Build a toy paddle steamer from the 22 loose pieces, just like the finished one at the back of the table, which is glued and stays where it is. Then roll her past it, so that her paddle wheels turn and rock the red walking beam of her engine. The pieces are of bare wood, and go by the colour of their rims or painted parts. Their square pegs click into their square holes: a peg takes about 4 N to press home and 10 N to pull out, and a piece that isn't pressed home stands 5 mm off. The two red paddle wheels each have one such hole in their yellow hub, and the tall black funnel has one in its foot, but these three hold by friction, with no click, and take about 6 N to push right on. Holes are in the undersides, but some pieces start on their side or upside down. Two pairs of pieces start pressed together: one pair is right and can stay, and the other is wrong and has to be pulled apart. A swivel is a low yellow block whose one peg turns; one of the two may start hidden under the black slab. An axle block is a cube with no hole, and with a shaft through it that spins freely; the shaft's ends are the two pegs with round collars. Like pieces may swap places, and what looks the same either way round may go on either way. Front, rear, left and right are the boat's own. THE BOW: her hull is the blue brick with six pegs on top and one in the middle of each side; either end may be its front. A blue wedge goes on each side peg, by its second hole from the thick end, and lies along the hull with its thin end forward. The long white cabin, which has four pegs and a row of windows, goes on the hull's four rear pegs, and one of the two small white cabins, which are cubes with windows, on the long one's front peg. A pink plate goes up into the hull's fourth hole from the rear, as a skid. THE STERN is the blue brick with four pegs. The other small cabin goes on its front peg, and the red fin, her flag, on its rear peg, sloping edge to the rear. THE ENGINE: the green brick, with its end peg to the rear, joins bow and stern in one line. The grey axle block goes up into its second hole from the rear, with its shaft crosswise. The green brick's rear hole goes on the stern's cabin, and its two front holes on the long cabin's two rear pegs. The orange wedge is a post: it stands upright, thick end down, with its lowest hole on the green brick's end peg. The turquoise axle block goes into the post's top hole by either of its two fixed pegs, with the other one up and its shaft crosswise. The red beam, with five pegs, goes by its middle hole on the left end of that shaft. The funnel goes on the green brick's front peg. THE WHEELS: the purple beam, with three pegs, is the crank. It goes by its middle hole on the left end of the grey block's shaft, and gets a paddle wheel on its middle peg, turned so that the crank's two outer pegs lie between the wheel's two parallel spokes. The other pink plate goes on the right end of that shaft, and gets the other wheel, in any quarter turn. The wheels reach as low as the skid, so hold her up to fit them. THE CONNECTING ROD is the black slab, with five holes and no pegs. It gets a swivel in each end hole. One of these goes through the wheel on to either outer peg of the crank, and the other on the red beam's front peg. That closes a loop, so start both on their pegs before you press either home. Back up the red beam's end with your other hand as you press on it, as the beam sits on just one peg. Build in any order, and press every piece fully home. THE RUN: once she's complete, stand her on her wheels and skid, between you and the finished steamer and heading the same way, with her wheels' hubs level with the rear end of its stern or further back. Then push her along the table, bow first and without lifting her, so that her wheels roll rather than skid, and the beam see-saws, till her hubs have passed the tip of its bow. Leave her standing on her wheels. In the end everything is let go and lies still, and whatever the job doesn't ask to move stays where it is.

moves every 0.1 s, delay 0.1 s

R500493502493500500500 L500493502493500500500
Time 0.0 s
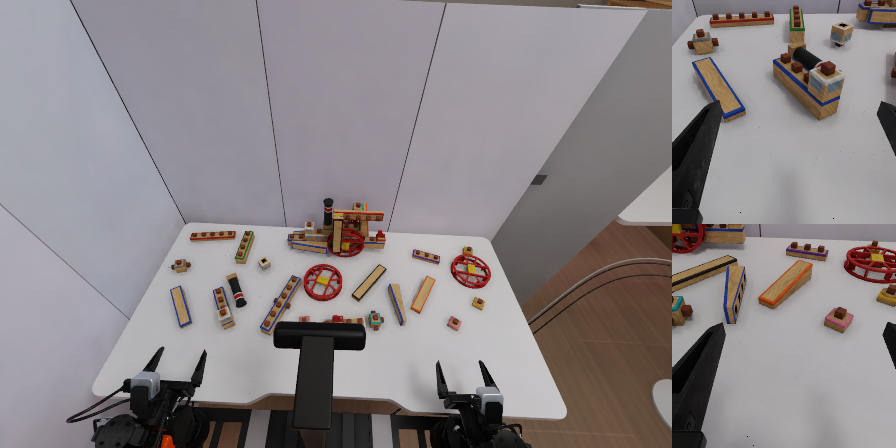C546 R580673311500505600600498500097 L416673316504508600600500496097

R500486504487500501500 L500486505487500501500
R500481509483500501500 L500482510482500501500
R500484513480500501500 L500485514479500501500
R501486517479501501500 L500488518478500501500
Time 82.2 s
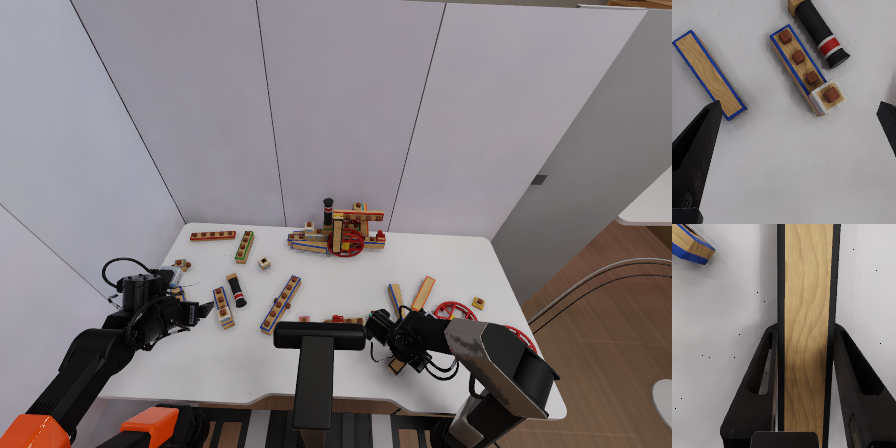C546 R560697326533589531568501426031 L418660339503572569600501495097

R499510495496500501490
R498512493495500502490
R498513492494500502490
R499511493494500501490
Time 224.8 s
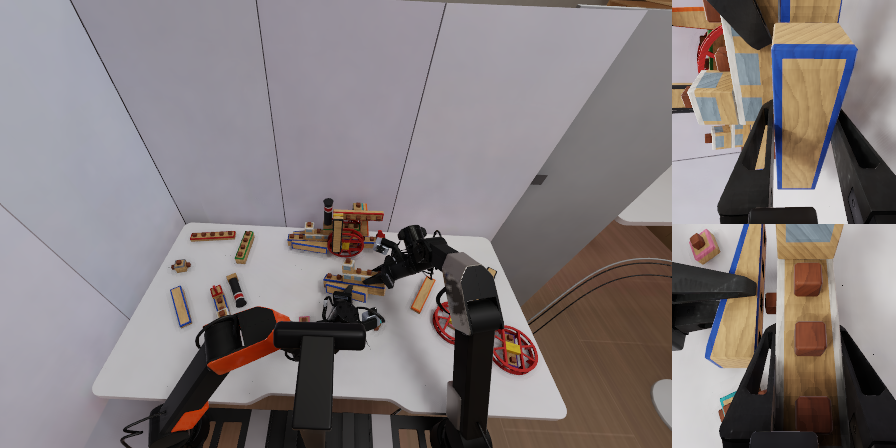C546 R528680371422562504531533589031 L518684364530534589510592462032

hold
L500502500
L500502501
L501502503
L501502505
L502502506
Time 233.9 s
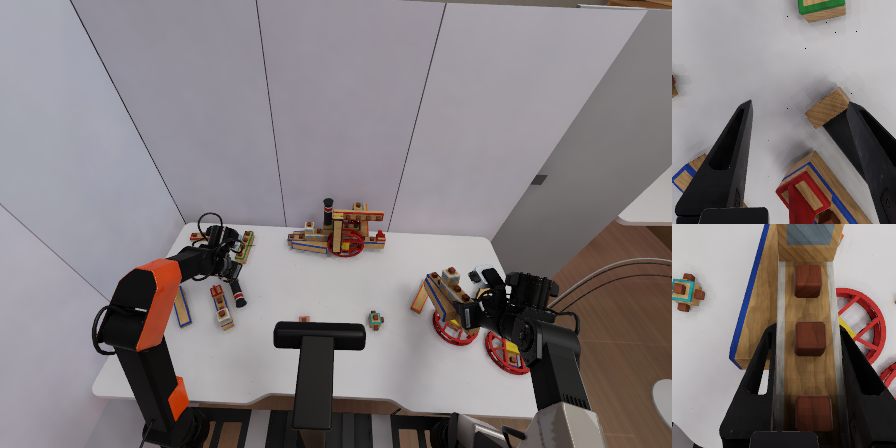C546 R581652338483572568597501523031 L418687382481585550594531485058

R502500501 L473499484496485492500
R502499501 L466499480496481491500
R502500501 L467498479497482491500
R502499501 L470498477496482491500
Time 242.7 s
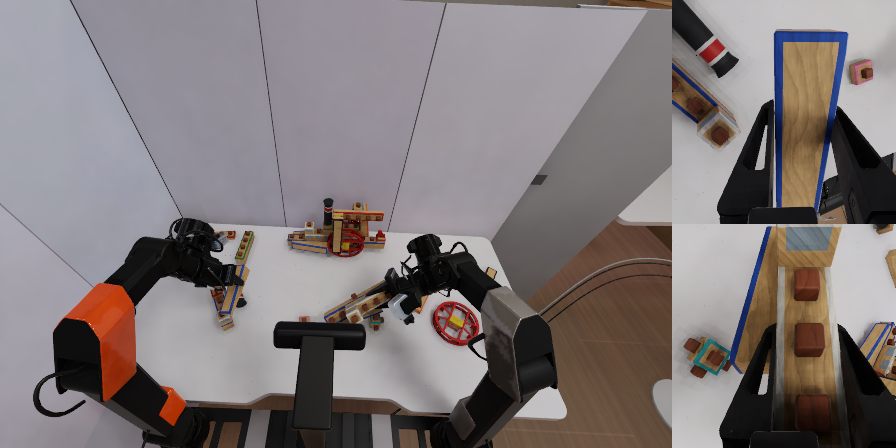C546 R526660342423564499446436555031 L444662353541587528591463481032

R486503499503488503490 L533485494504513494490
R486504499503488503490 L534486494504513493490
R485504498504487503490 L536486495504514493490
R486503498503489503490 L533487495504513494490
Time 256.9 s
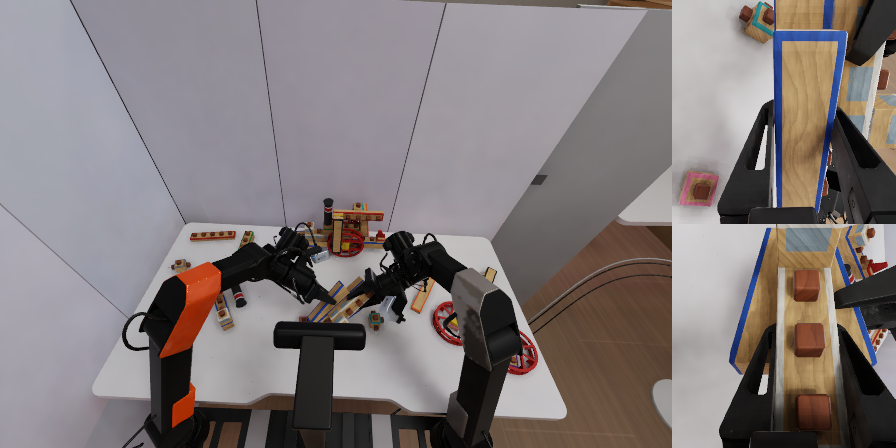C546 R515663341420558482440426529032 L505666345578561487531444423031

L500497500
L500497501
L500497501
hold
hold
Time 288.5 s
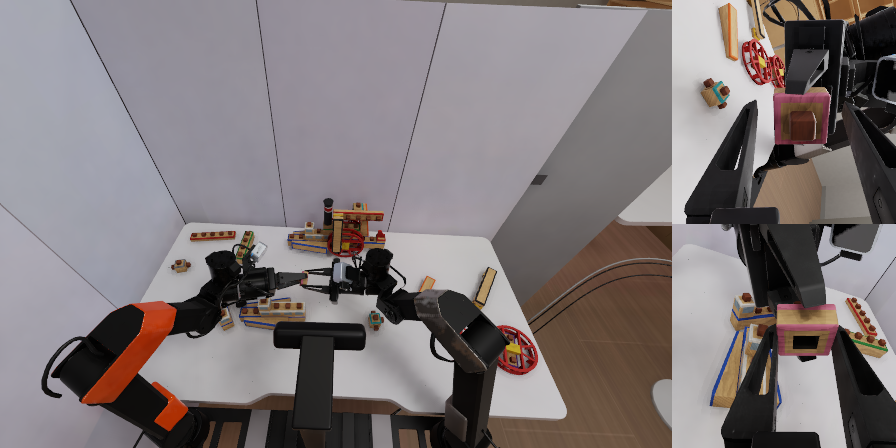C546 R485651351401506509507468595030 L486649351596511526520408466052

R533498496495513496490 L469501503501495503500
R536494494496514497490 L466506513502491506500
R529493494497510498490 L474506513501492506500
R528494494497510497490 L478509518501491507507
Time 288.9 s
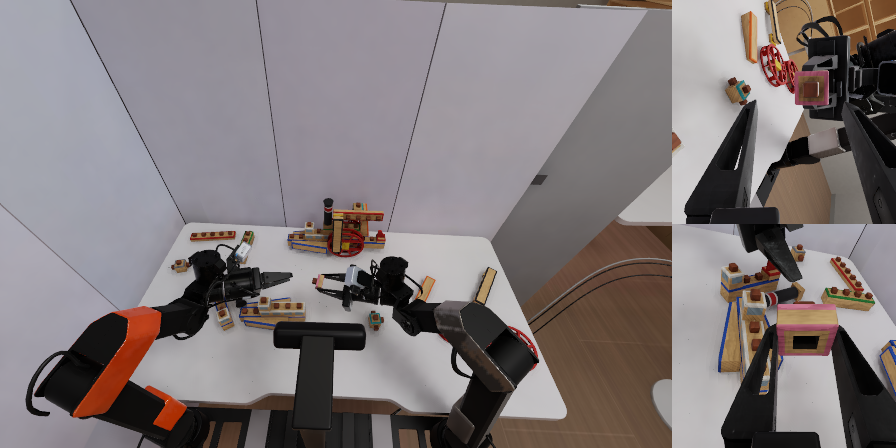C546 R497653349404513525521475594030 L475652353593517533528410467052

R531496495495512496490 L479511524502490509507
R528496494496510497490 L482512523501491508500
R529494494497511498490 L482514524500491509500
R532496495495513497490 L480517527500491511500
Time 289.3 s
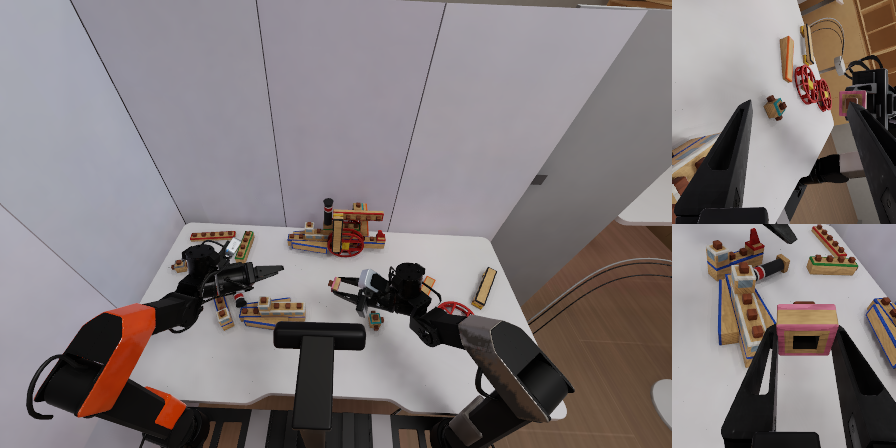C546 R507653349410521538534480592030 L468655362586526545543415468059

R528496495496510498490 L482515524500492509500
R529494494497510498490 L482515524499492510500
R533497495495513497490 L480518526499492512500
R528497495496511498490 L483514523499493510500
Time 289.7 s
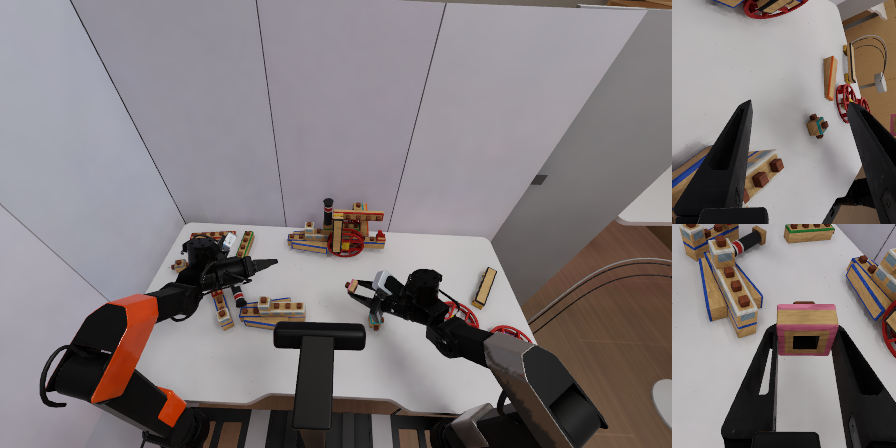C546 R519655347419530550548485586030 L460661371575538554558424472059

R528495494497511498490 L483516523498493511500
R532498494495512497490 L481518525498494513500
R528497495496510498490 L484515522498495511500
R529495495496511498490 L483517523497495511500
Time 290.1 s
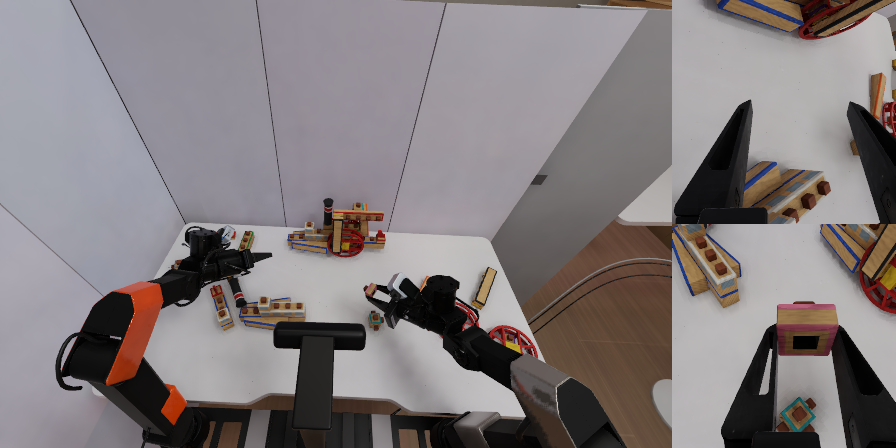C546 R530655346428537559560489580030 L454666380563549560572434479059

R532497495494513498490 L481518526497495513500
R527496496496511498490 L484515522497495511500
R528496496497511498490 L484518522496496512500
R532497495495512498490 L481520524496496514500
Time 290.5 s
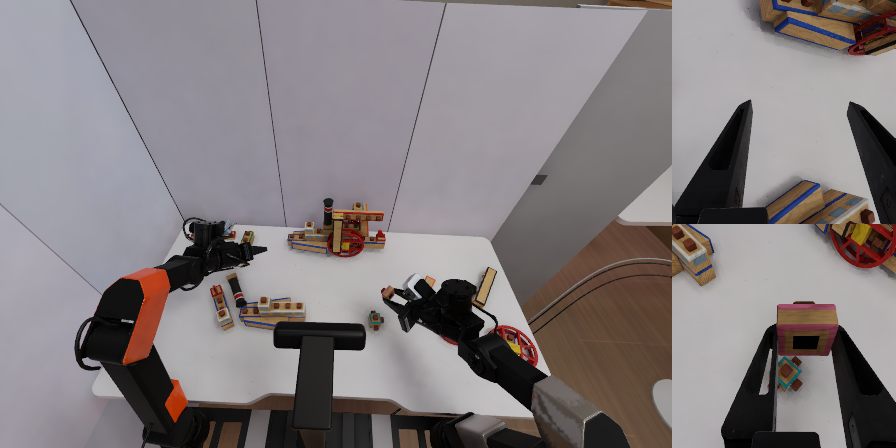C546 R539656345438544565570492571030 L448670388552559562582445484059

R527497496495511498490 L484516522497497511500
R528496496496511498490 L484518522495497511500
R533499495494513498490 L481520525495497514500
R528499496495511498490 L485516521496498511500
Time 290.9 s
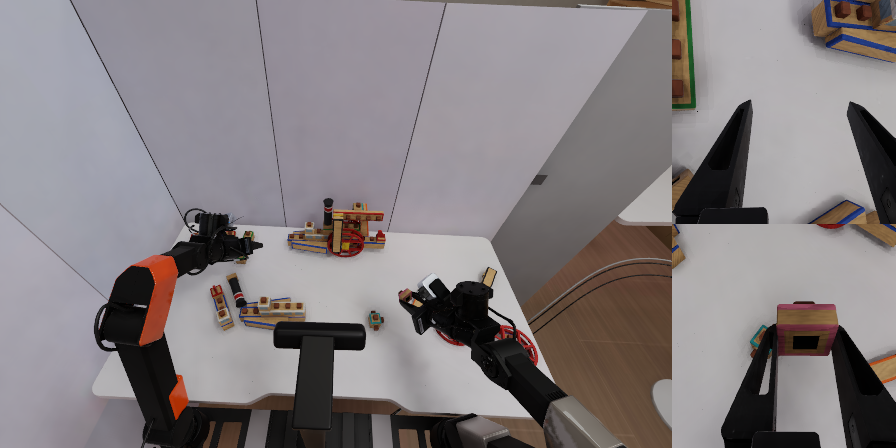C546 R551657343451552570580495560030 L441675396538568563591460490059

R527497496496511498490 L485519520494499511500
R533499496494513498490 L481521524493499514500
R527499497495510499490 L485517521495498511500
R525499497495510499490 L486520520493499510500
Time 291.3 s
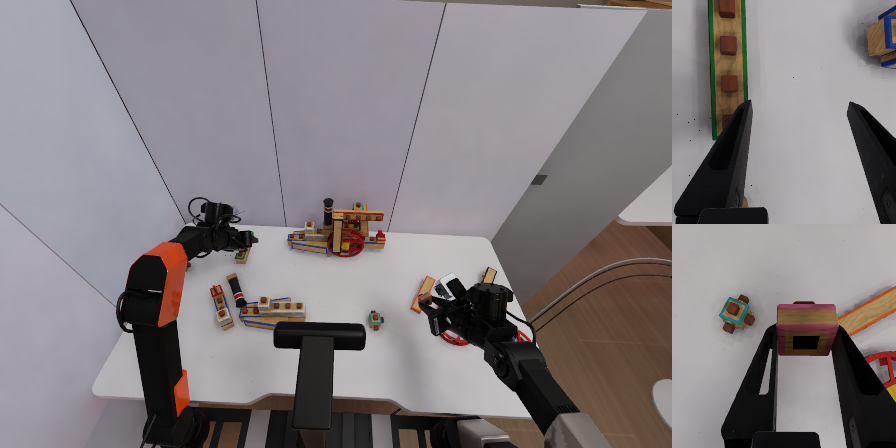C546 R564658341466560572590498544030 L433680406522577560597477494059

R527500496494510498490 L486520519492500512500
R527500497494510498490 L485518522494500511500
R516499499497506500490 L492517512495500506500
R512500499497505500490 L494517509496500504500
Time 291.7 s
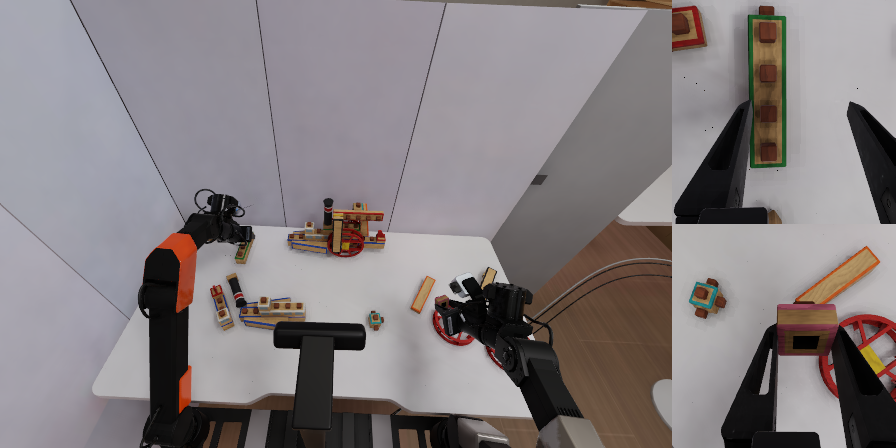C546 R573657340475565572594498534030 L429684412511583555599489495059

R513501498497505500490 L495514507497500504500
R513501499497505500490 L495511509498500504500
R511501499497504500490 L495510507497500503500
R509500499498503500490 L496510506497500503500
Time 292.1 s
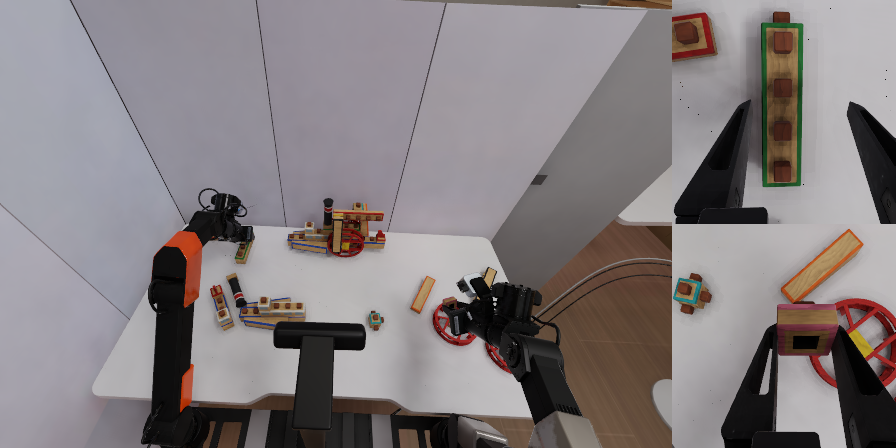C546 R578658339480568570596499528030 L427687415508585552600494495059

R508500500498503500490 L496510505498500503500
R508500500498503500490 L497509504498500502500
R508501500498503500490 L497508504498500502500
R507501499498503500490 L497507504
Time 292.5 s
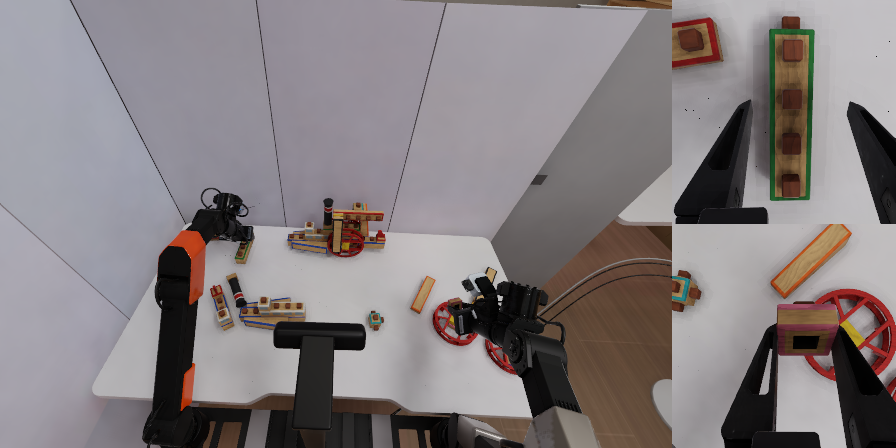C546 R581658338483570570597499524030 L426689417505586551600497496059

R503500500 L498506502
L499504500
hold
hold
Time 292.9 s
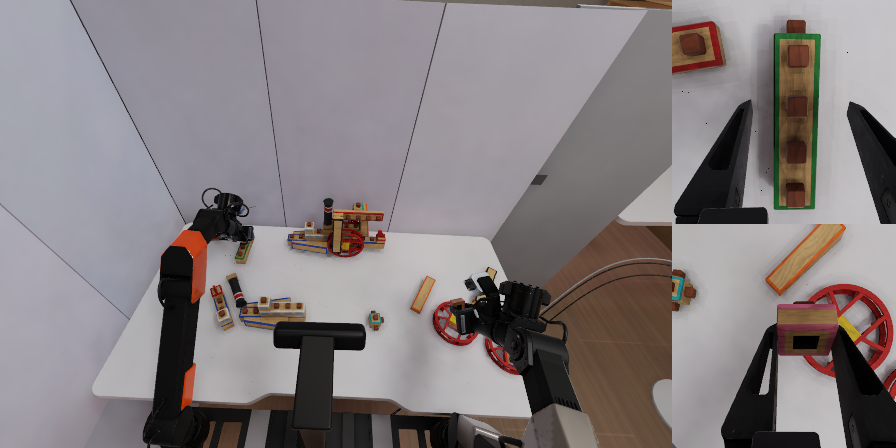C546 R581658338484571569597500523030 L425691418504586550600497496059

hold
L500509504499501501500
L501515507
L501519507
L501518506
L502514506
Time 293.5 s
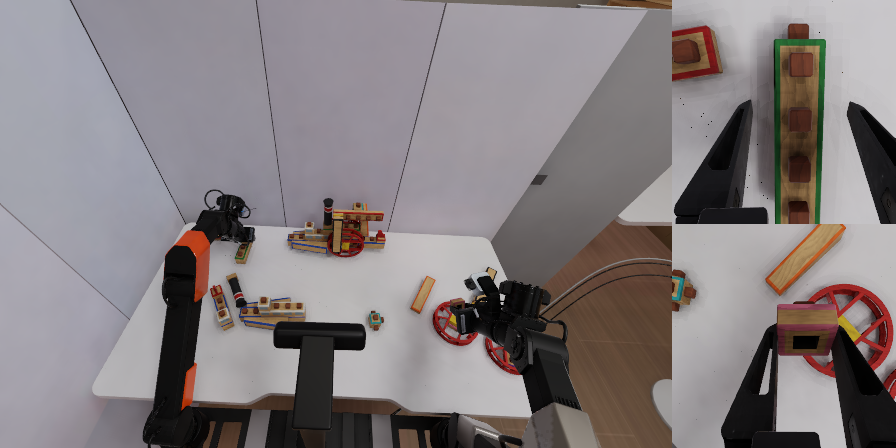C546 R581658338484571569597500523030 L425695419504587549600498495059

L502511506
L502509505
L502508505
L502506504
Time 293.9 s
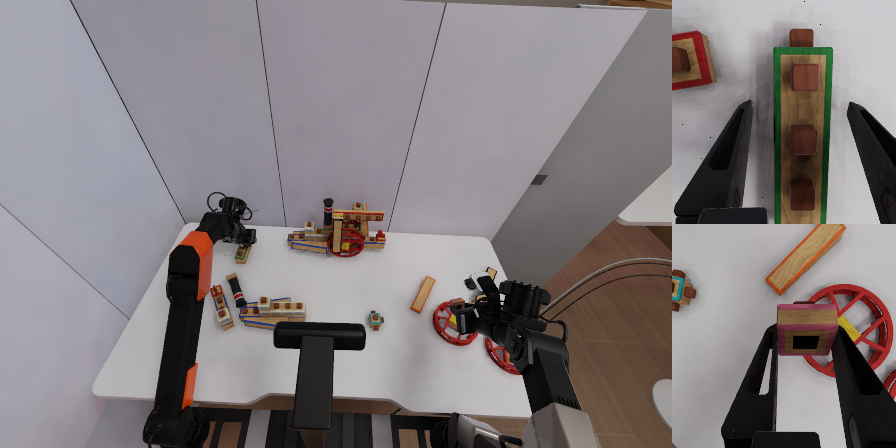C546 R581658338484571569597500523030 L425699421504587549600498495059

L502506504
L502506504
L502504503500500501460
L502502502500500501460
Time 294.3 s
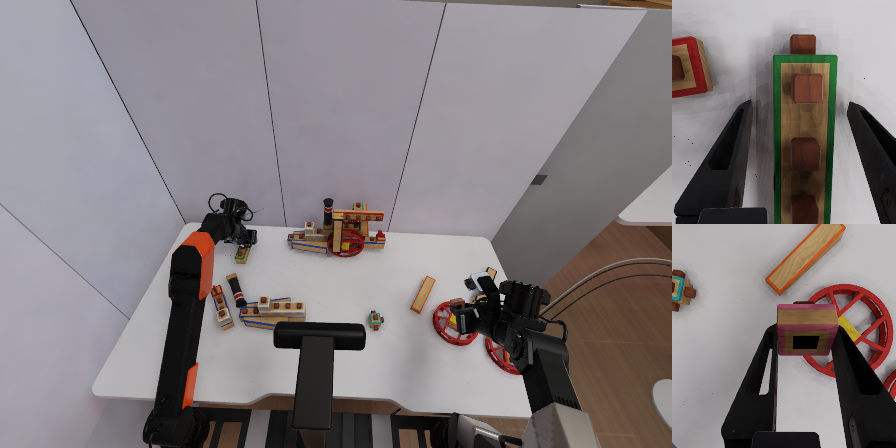C546 R581658338484571569597500523030 L425701423503587549600499495046

L502500501501500500460
L502501500500500500469
L502500499500500500469
L502501500500501500469
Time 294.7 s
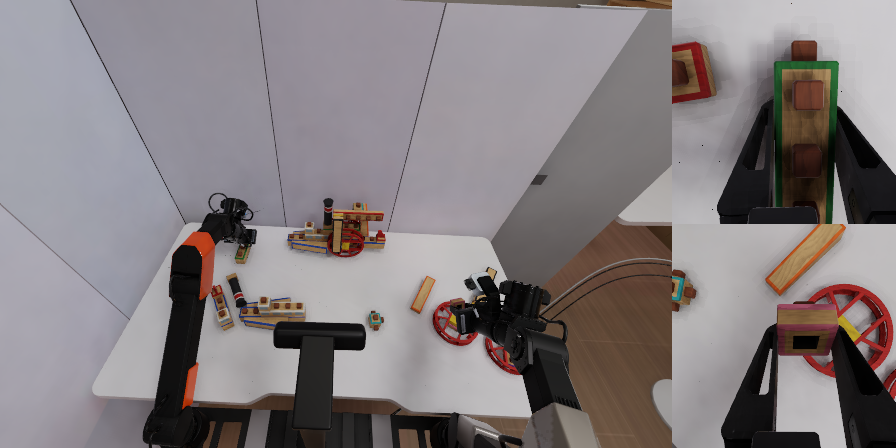C546 R581658338484571569597500523030 L425701423503587550600499496032

hold
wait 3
L502488500
L502476501
L505459504505503496490
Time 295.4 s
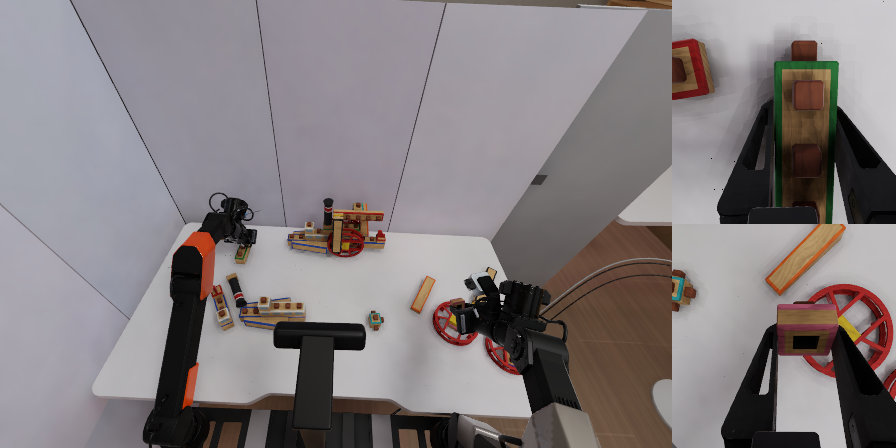C546 R581658338484571569597500523030 L426699422503588548600499495032

L508448506510505492490
L508440502512506491490
L506432501514507491490
L498428497516506491490
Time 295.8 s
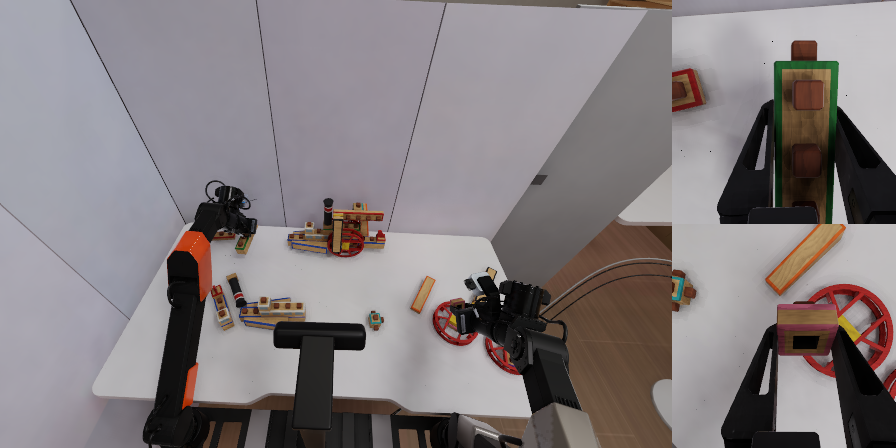C546 R581658338484571569597500523030 L431683423516582555598490486032

L492428494516505492490
L477444489511501496490
L466458488508497500490
L463471488506496501490
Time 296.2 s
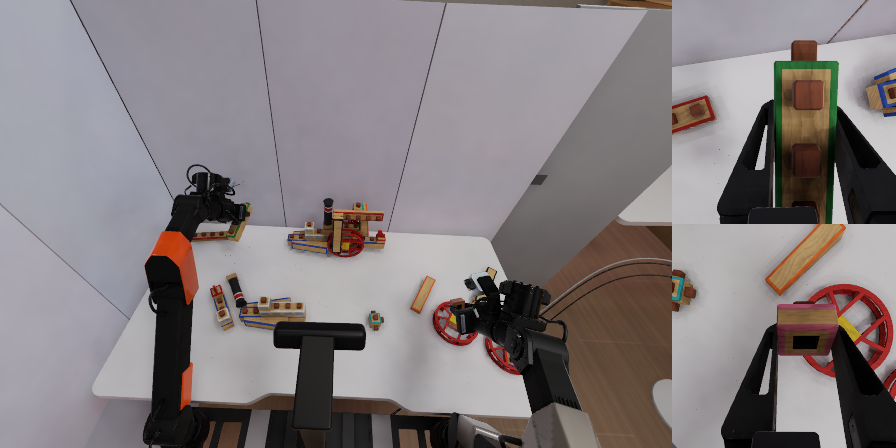C546 R581658338484571569597500523030 L428663421527571565596484478032

L462487490503495504490
L461499491500494506490
L459506492498494507490
L471503495499495505490
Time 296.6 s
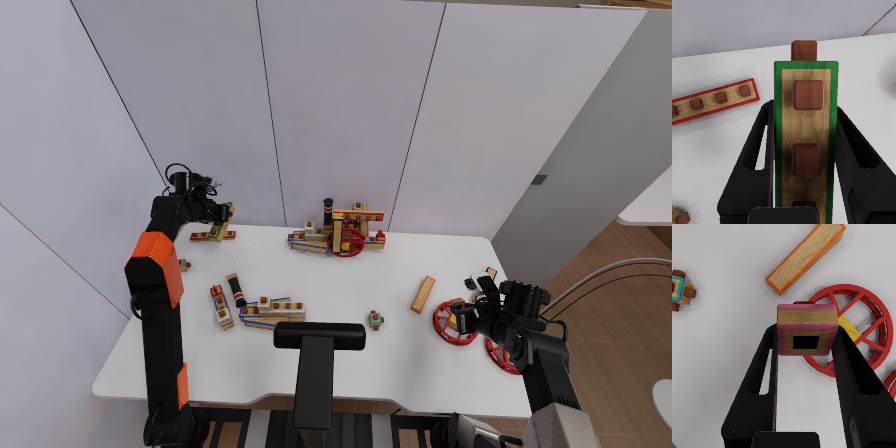C546 R581658338484571569597500523030 L416661417519572567598490482032

L472506495498496506490
L469510493497496508490
L464515492496495509490
L472511494498496506490
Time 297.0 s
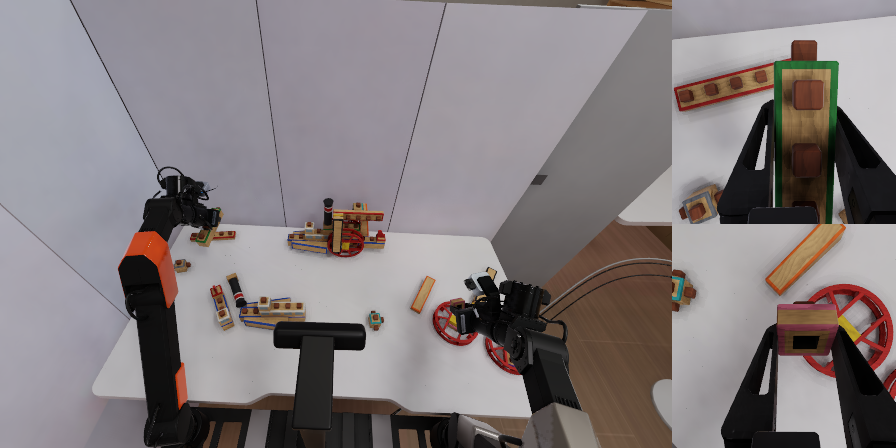C546 R581658338484571569597500523030 L405666415509576564599499487032

L474509493498498507490
L470510491496498509490
L464514489495496510490
L474510493497497506490
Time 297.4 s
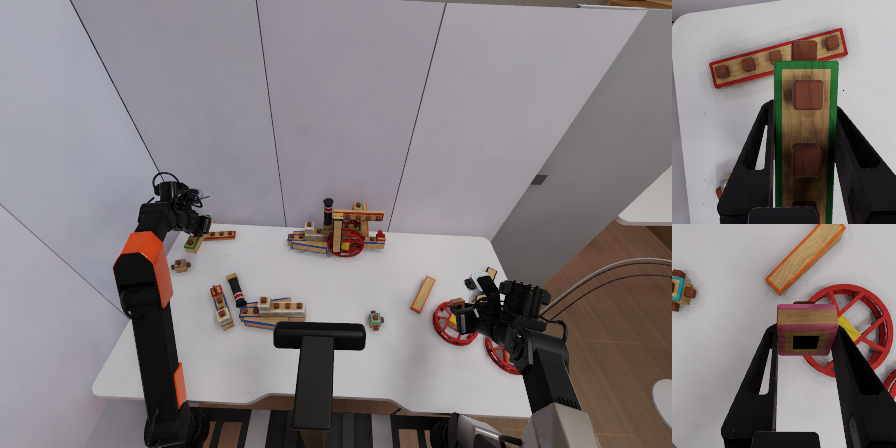C546 R581658338484571569597500523030 L395672412499580560599510489032

L476512490496498505490
L471513488495498508490
L464517484493496509490
L475510489496496505490
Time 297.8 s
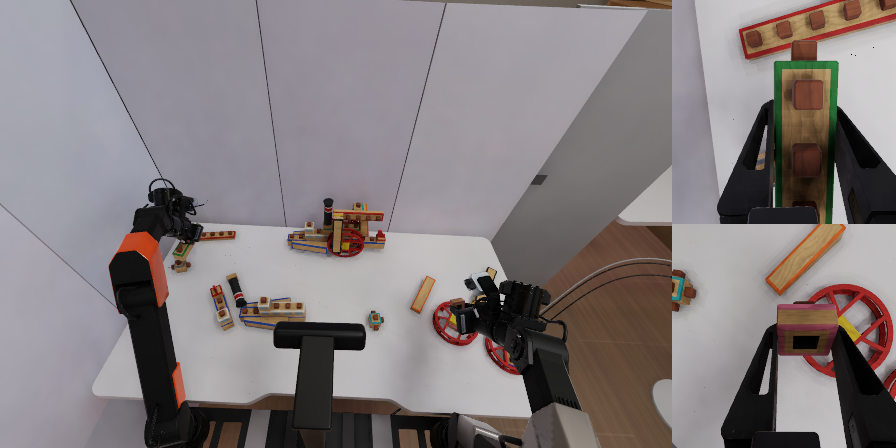C546 R581658338484571569597500523030 L384679407488585552597520489032

L481508487498492500490
L484507483498489498490
L485505483498489498490
L493497488501488494490
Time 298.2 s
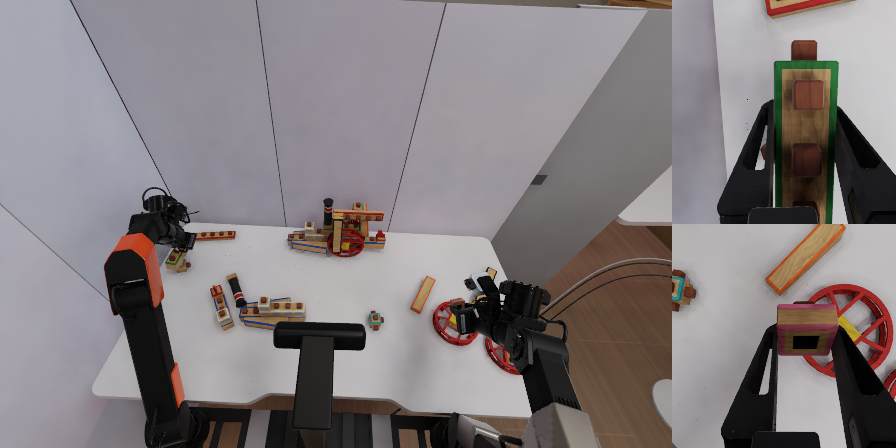C546 R581658338484571569597500523030 L379685402484588545598518499032

L501493491504486490490
L506493493505486489490
L507494494505488491490
L505494497504493494490
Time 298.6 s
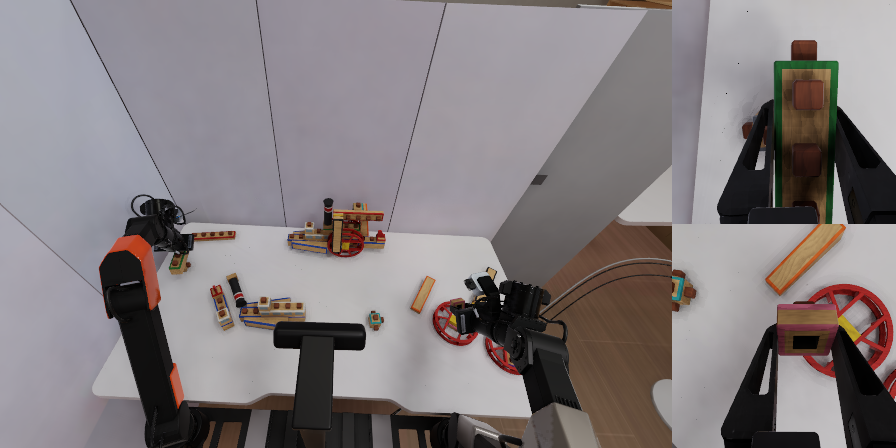C546 R581658338484571569597500523030 L381684399488588546598504518032

L502496499503497497490
L500499500502498498490
L500503500502498499490
L500504500
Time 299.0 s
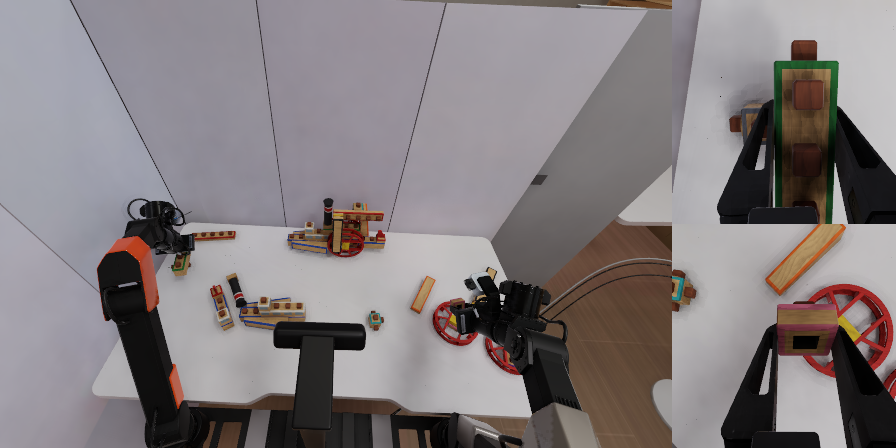C546 R581658338484571569597500523030 L382685398489588547598501521032

L500503500501499499490
hold
L499497501
L498497501
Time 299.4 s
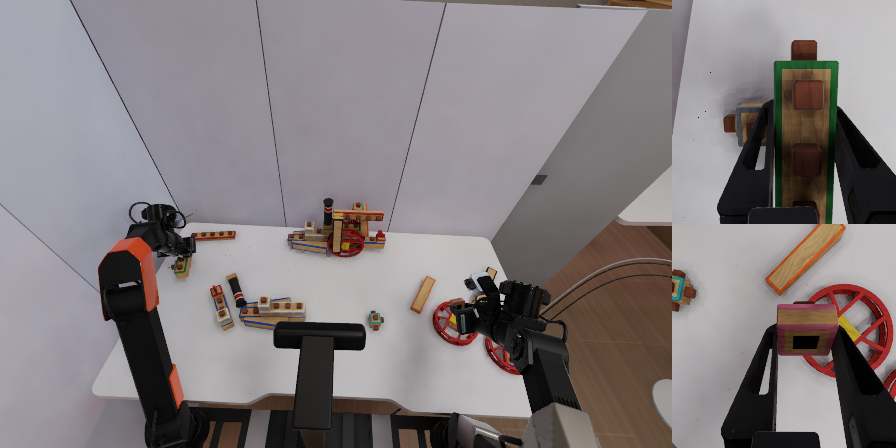C546 R581658338484571569597500523030 L383687398490588547598500522032

L498497501
L498497501
L498497501
L498497501
L499497501
L500497501
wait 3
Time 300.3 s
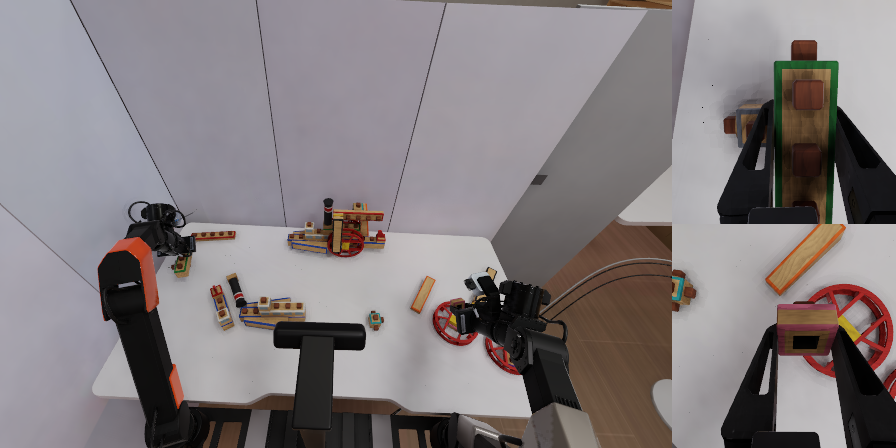C546 R581658338484571569597500523030 L383686398490587548598500522032

hold
L491501498500499500490
L483501496
L476501494501498500490
L477502495
L484503496
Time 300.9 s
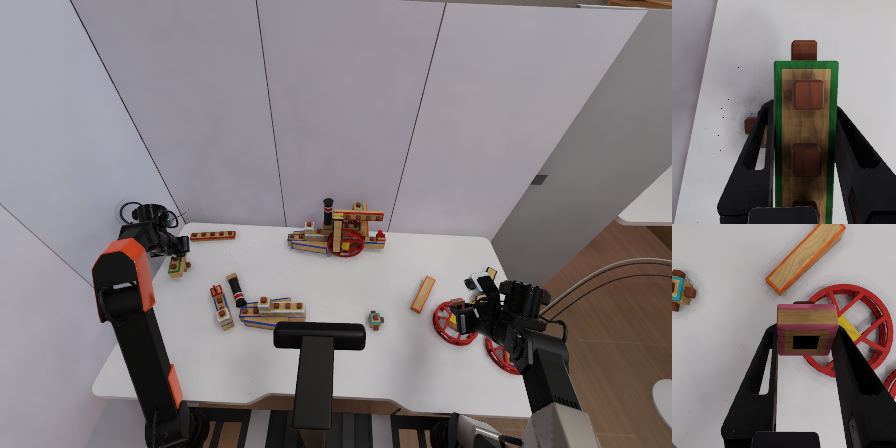C546 R581658338484571569597500523030 L376686397489586549597499524032

L495500498
L504497501500499501490
L504500501
L502505500
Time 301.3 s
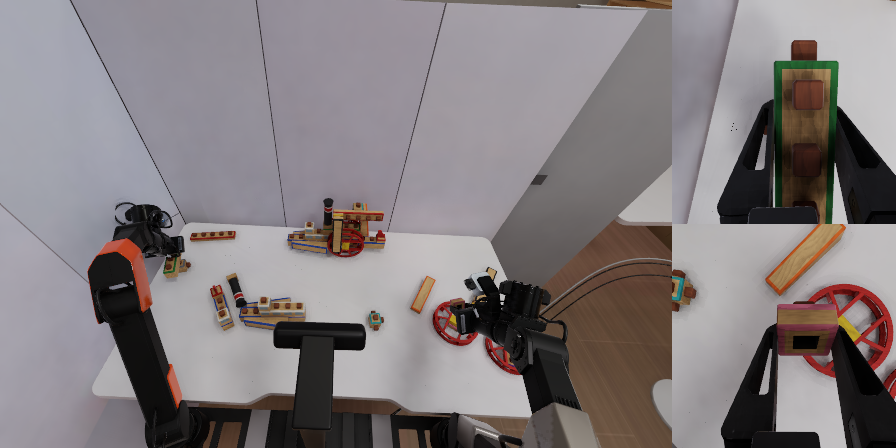C546 R581658338484571569597500523030 L375685397488586549597499525032

L500506499
L498507498
L497508499499501500490
L498507498
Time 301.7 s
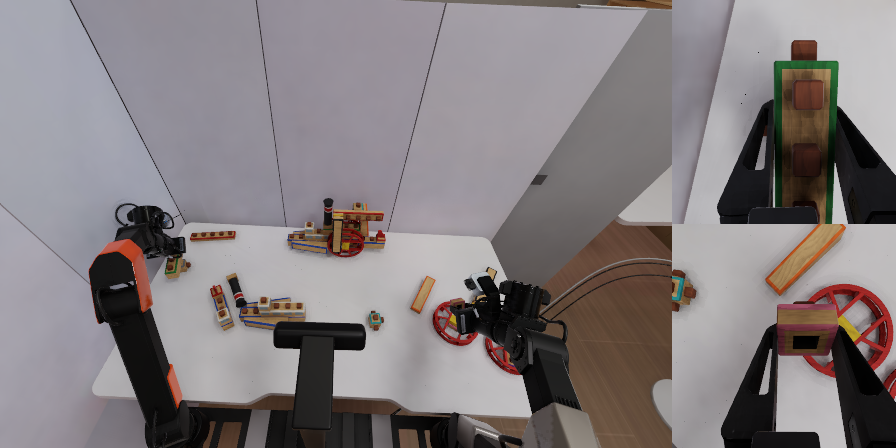C546 R581658338484571569597500523030 L375686397488586549597499525032

L498505499
L498503499
L498503499
L499503499
L499503499
L499502499
hold
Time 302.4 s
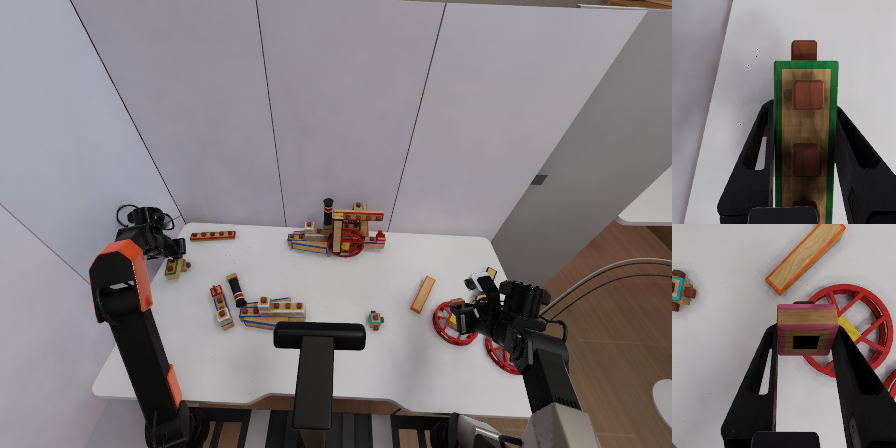C546 R581658338484571569597500523030 L375687397488586549597500524032

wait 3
L499503500499500499490
L499505499
L499505499
L500503499
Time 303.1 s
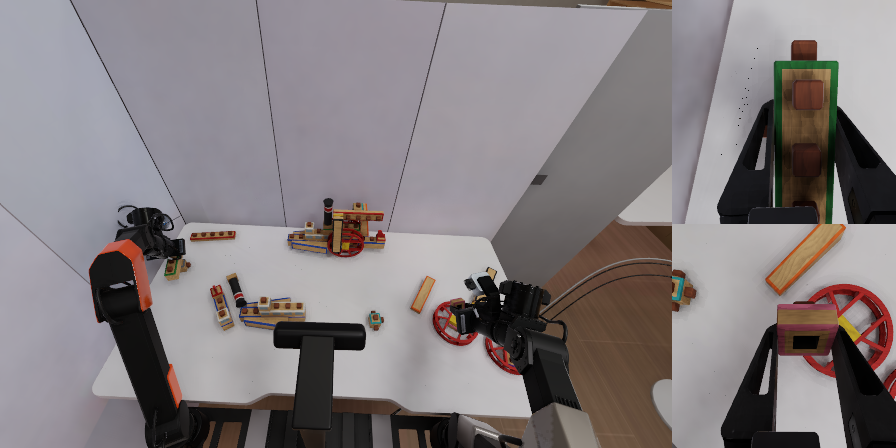C546 R581658338484571569597500523030 L375689396489587548597499524032

L500501500
L500501501
L500503501
L501505500
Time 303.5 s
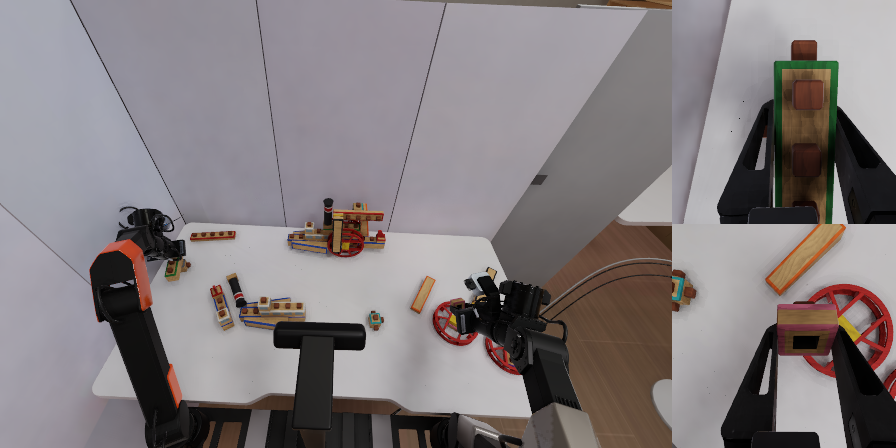C546 R581658338484571569597500523030 L374689397489587548597499524032

L501506500
L502506500
L502506500
L502506499
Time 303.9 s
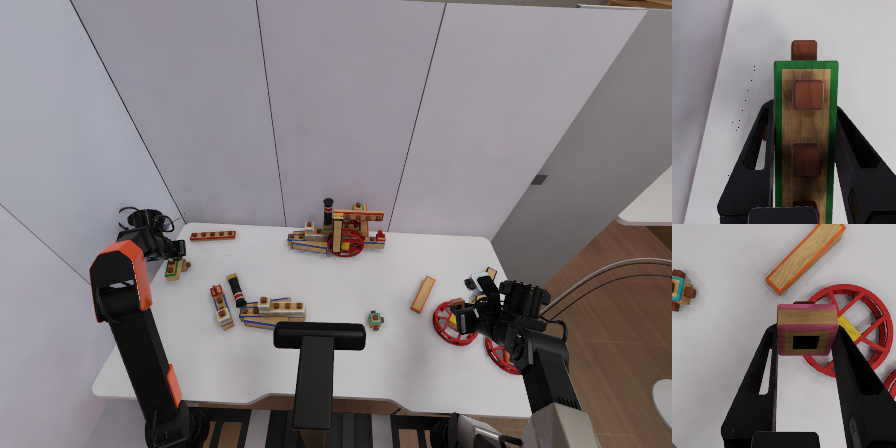C546 R581658338484571569597500523030 L374689397488586550597499524032

L502506498
L502506498
L501506498
L501505498
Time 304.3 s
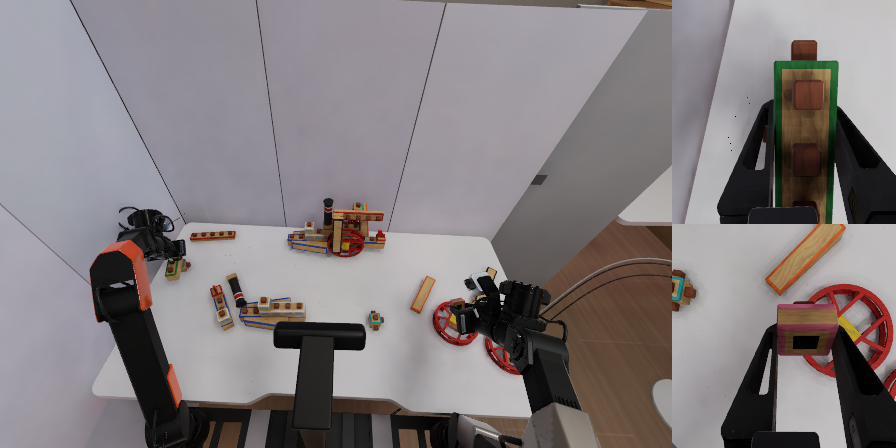C546 R581658338484571569597500523030 L374689397488586550597499524032

L501505498
L501505498
L501505498
L501505498
L501505498
L501505498
L501505498
L501505498
L501505498
L501505498497501499490
L501504497497501499490
L501504496497500499490
L502504495497500499490
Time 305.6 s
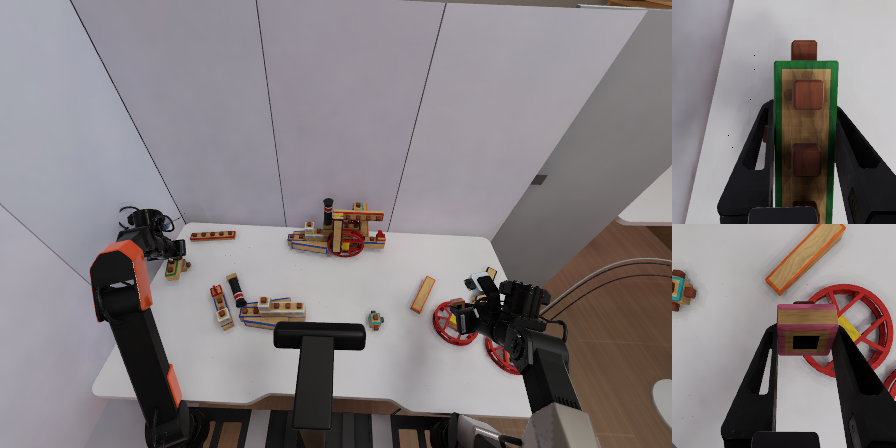C546 R581658338484571569597500523030 L374689397488586550597499524032

L502503495496500498490
L502503495496500498490
L501505496497500499490
L499499502
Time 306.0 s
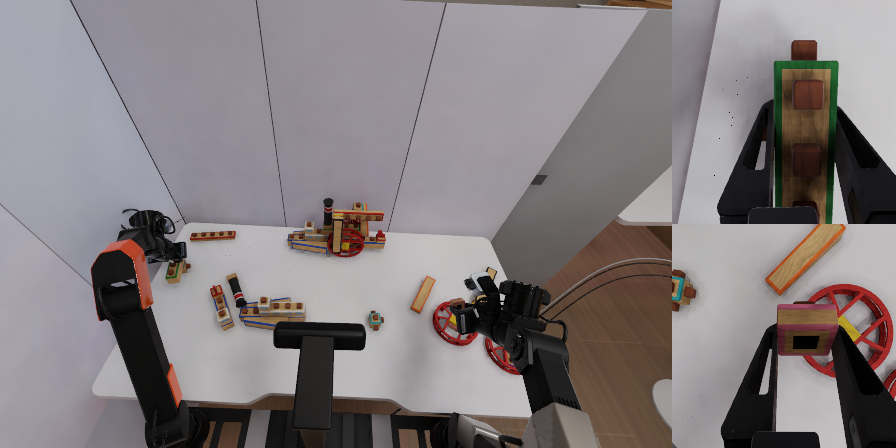C546 R581658338484571569597500523030 L375692395491589545597498524032

L499498502
L499497502
L499496502
L499496502
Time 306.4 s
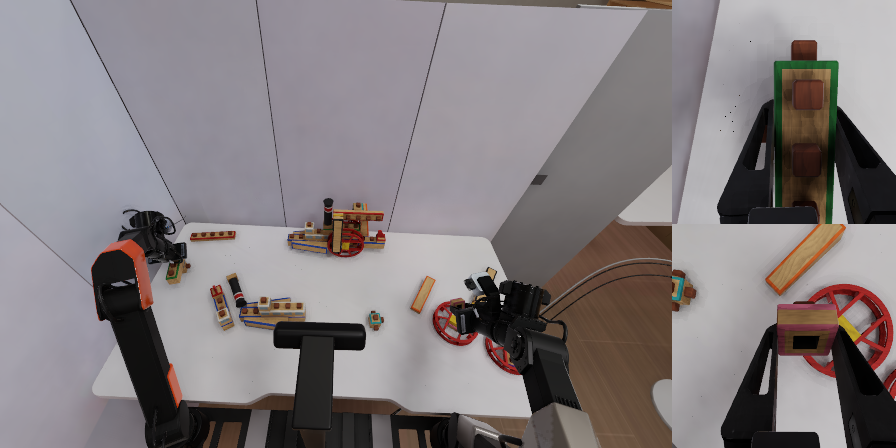C546 R581658338484571569597500523030 L375692395490589545597498524032

L499496502
L499496502
L499496502
L499496502
L499496502
L499496502
L499497502
L499497501
L500498501
L500498501
L500498500
hold
L500498500
L500501499
L501505498
L501507497
L501509497499500500490
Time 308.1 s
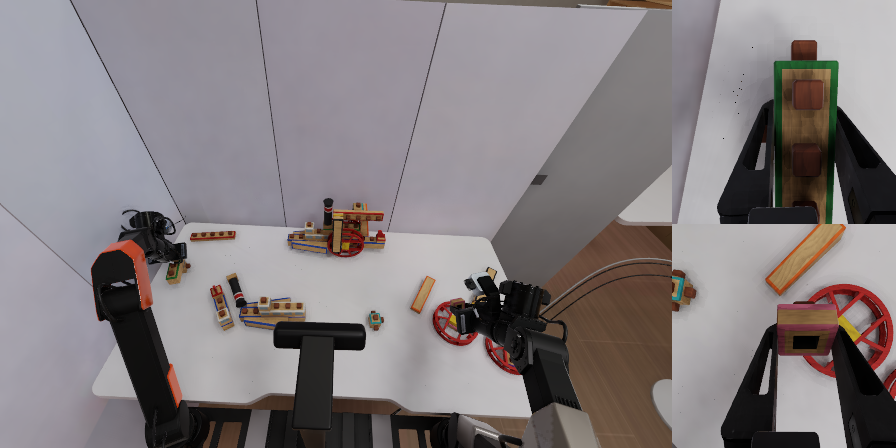C546 R581658338484571569597500523030 L375692395490588546597498524032

L501511496
L502514495497500499490
L502517494496500499490
L502519494496500499490
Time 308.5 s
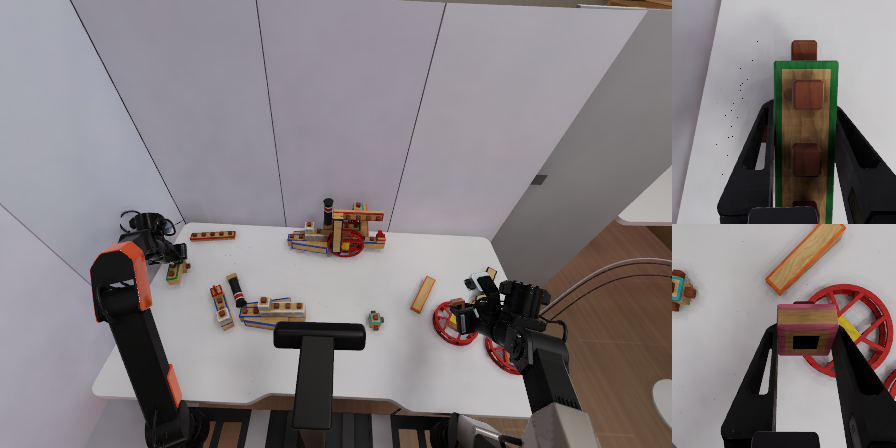C546 R581658338484571569597500523030 L375692395489587548597499524032

L502519494496500499490
L502518495495500498490
L502518495495500498490
L502518495495500498490
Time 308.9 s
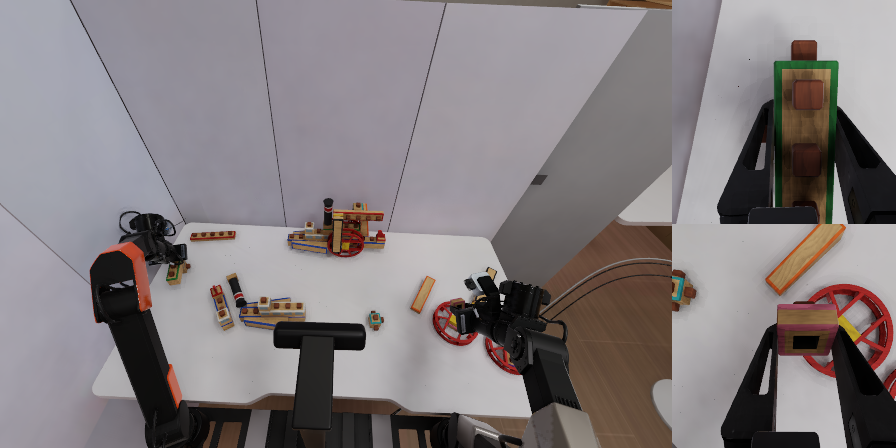C546 R581658338484571569597500523030 L375692395489587548597499524032

L502518495495500498490
L502518495495500498490
L501514497496500499490
L500511499498500499490
L500507501499500500490
L499504502500500500490
L499504501
L500505501
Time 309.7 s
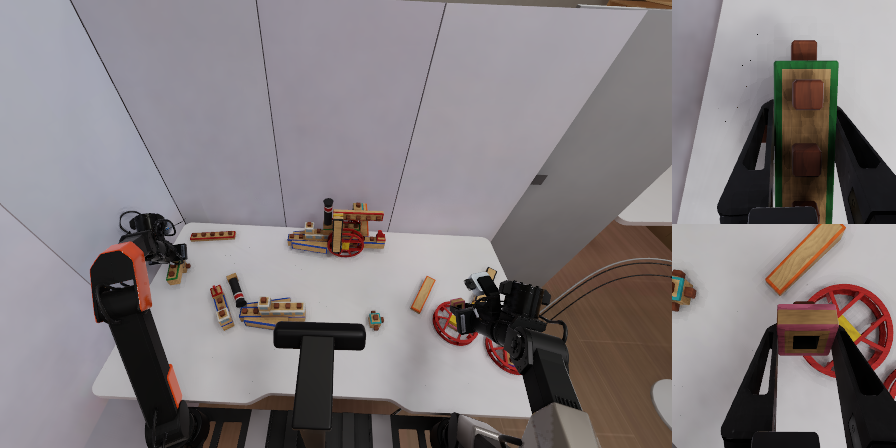C546 R581658338484571569597500523030 L375692395489587548597499524032

L500505501
L500505500
L500505500
L500505500
L500505500
L500504500
L500505500
L500504500
L500504500
L500504500
L500504500
L501493499
L502482498
L510468490498499499490
L517455484499497499490
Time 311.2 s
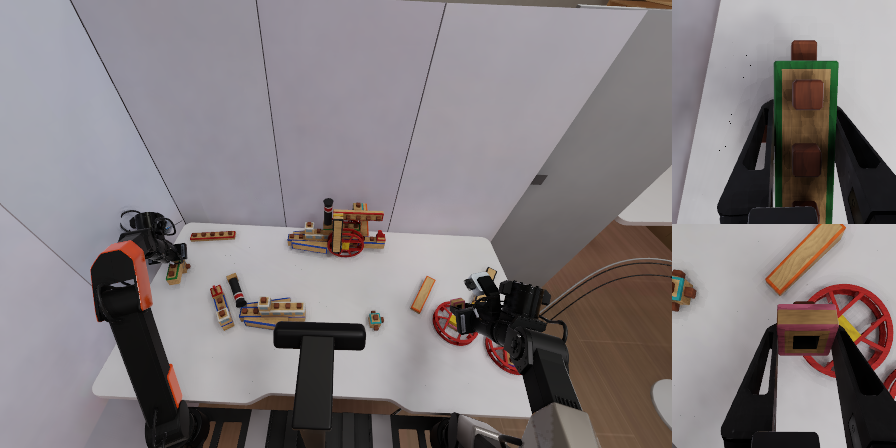C546 R581658338484571569597500523031 L376692394490589545597499524032

L527448477501496499490
L534449471501496500490
L534457470501497500490
L531464472502498500490
